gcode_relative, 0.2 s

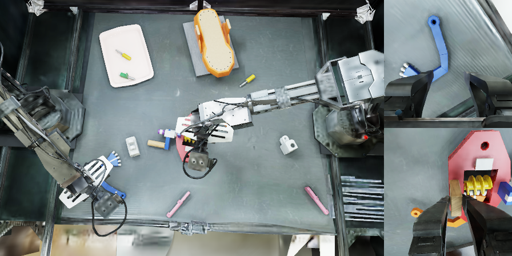R -58 -16 76, 0 -2 -100, 17 99 -1, 14. L -199 295 49, 0 1 -100, -74 67 0, 45. Camera -284 22 937, 28 0 -96, 2 -100 1

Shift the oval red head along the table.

T1 G91 G1 X0.2 Y0.0 Z0.3 A-0.1 B0.1 C-0.5 S26.7
T2 G91 G1 X-0.3 Y0.2 Z-6.8 A0.0 B0.0 C0.0 S44.9
